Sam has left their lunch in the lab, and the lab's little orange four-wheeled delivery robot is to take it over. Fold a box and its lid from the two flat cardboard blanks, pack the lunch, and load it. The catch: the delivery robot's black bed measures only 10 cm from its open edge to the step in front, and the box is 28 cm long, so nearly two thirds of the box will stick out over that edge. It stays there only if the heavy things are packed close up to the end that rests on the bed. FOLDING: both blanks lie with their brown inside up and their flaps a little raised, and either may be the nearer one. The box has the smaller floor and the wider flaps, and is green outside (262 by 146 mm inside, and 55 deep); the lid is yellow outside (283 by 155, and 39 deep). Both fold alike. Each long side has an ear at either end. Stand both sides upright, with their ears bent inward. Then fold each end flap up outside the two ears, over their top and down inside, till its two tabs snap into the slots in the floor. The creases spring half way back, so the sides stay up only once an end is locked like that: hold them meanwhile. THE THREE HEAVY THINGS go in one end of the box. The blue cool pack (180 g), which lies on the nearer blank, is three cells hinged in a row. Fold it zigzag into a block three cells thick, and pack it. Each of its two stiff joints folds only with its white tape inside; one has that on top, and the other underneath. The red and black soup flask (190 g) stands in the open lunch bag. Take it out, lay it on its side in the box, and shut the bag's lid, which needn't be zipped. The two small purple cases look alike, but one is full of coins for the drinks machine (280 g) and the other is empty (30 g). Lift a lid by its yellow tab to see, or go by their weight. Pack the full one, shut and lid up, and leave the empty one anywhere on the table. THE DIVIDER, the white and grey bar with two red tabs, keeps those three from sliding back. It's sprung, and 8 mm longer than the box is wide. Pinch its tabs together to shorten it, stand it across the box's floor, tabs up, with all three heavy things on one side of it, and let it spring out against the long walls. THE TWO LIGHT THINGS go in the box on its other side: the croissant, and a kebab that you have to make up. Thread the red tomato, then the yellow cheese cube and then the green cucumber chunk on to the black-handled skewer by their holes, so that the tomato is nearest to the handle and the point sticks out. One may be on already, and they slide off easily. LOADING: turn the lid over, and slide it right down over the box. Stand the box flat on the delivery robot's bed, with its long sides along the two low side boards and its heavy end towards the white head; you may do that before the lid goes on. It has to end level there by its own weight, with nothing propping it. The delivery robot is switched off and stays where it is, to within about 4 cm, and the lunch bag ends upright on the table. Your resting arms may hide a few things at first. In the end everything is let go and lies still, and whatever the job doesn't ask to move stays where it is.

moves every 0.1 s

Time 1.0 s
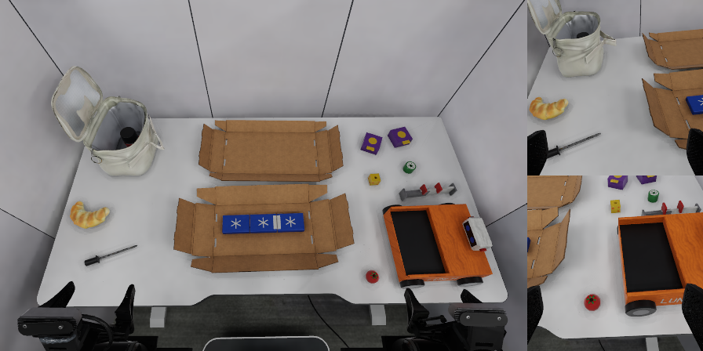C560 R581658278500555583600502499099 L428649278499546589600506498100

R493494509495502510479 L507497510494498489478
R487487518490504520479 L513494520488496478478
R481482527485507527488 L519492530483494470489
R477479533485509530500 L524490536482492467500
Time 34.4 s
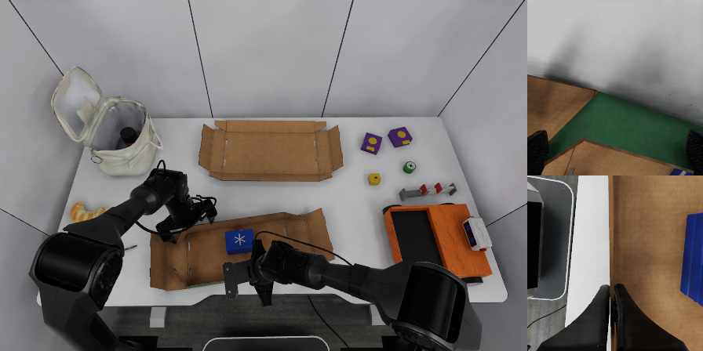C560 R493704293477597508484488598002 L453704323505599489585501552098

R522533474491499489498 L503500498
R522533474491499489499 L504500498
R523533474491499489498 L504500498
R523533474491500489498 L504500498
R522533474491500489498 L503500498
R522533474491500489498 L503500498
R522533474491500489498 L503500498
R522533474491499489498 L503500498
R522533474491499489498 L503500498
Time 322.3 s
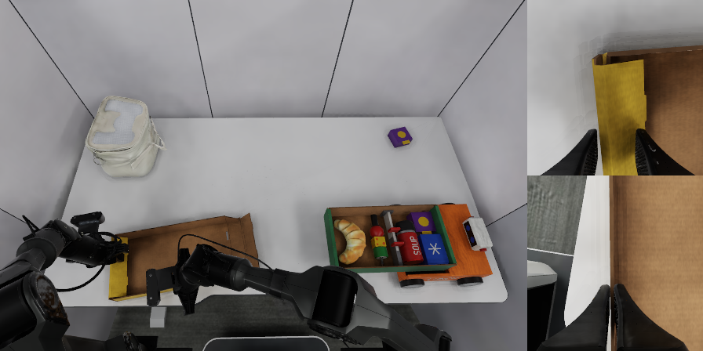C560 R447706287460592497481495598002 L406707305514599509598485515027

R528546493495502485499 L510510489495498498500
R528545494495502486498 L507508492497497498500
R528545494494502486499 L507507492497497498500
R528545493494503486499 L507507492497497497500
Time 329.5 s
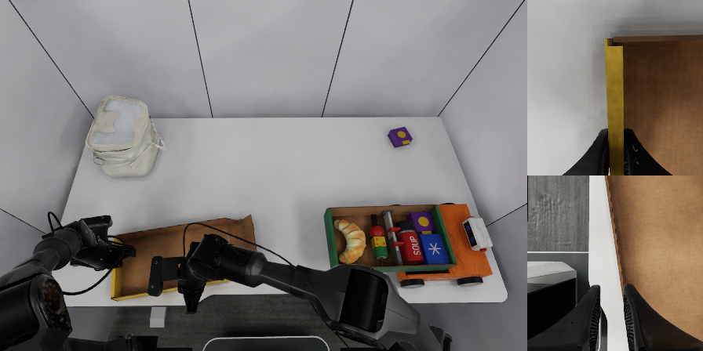C560 R454691286462592496496503600015 L406709303501600504598498518009

R528496503487532494500 L502508493
R526497503487534494500 L502507493
R525497503486535494500 L502507493
R525498503486535494500 L502508493
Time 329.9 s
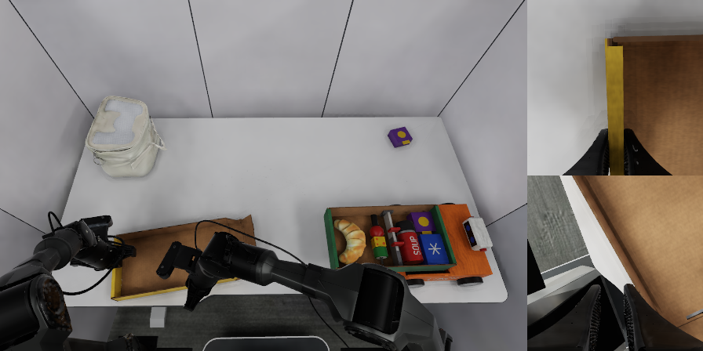C560 R462691287466594495537518591015 L406709303501600504598499518009

R526499503487536494500 L502508493
R525500502487536495500 L502507493
R525501502488536495500 L502507493
R525501503488536495500 L502508493
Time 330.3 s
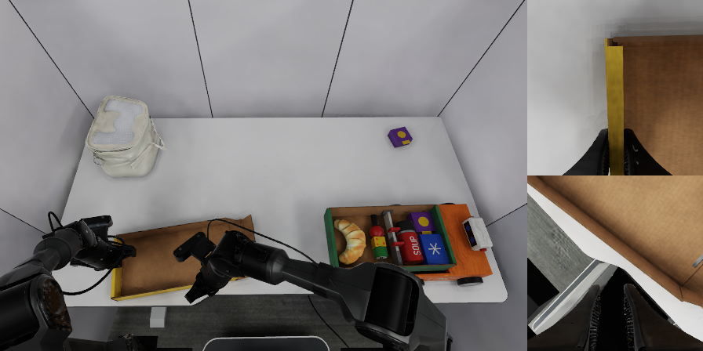C560 R469691287469595495570526566015 L406709303501600504598499518009

R525502504489535496500 L502508493
R525502504489534496500 L502507493
R527505505490531497500 L502507493
R529507505491529497500 L502507493
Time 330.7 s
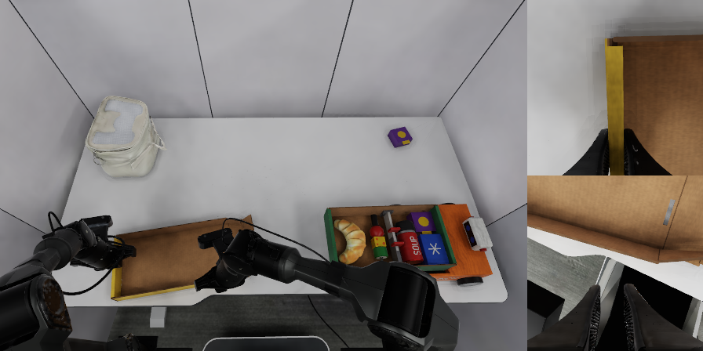C560 R477693287473596495590527533015 L406709303501600504598499518009

R537518504494521498500 L502508493
R544528503496514499500 L502508493
R532522503499507500500 L502507493
R517510503 L502507493
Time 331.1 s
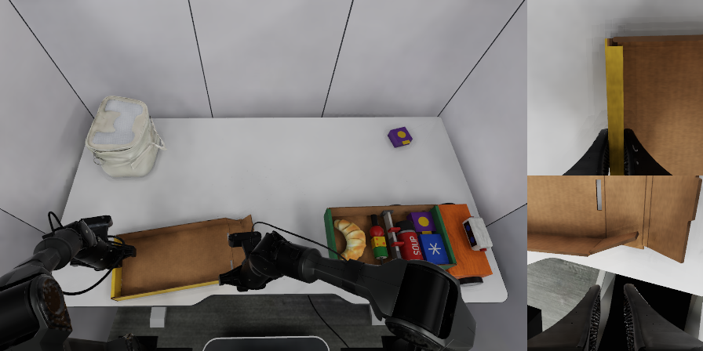C560 R489700288474596494595526517015 L406709303501600504598499518009

R504500502 L502507493
R502497501 L502507493
R502498501 L502508493
R503498500 L502508493
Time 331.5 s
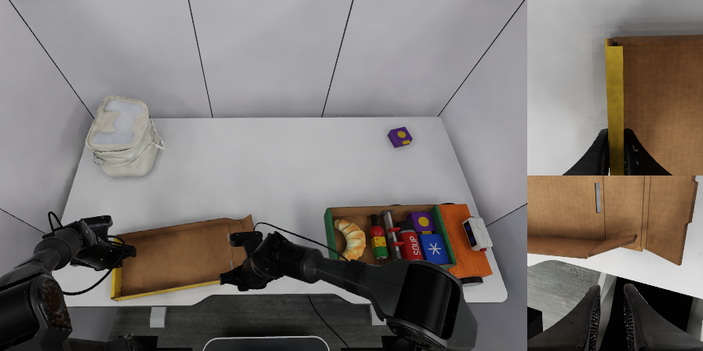C560 R488700288473596495595527516015 L406709303501600504598499518009

R503498500 L502507493
R503498500 L502507493
R503499500 L502507493
R503499500 L502507493
R503499501 L502508493
R502499501 L502508493
R502499501 L502507493
R502499500 L502507493
R502499501 L502507493
R502499501 L502508493
R502500500 L502508493
R502500500 L502507493
R502499501 L502507493
R502499500 L502507493
R502499500 L502508493
R502499501 L502508493
R502500501 L502507493
R502500501 L502507493
R502500500 L502507493
R501511503499499504500 L502507493
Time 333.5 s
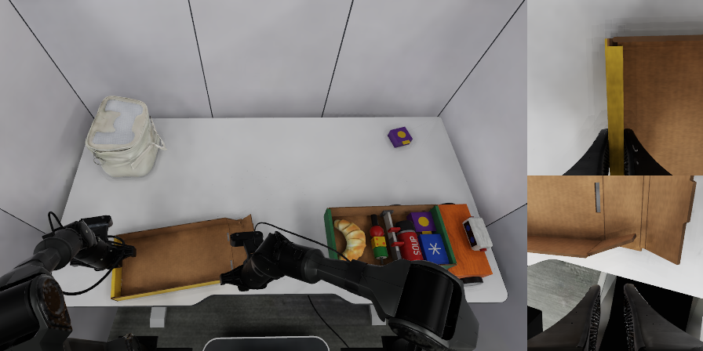C560 R489700288473596495595528517016 L406709303501600504598499518009

R501523505499499508500 L502507493
R499525511499499507500 L502508493
R498523516500499503500 L502508493
R498513519 L502507493
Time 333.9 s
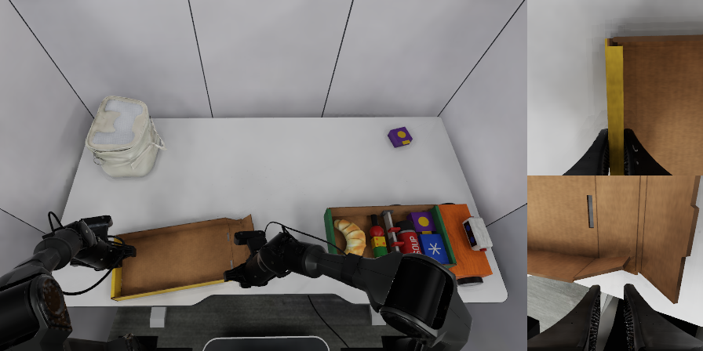C560 R488706291467594494592534517016 L406709303501600504598499518009

R498505520 L502507493
R497491519 L502507493
R499482516 L502507493
R498478530 L502507493
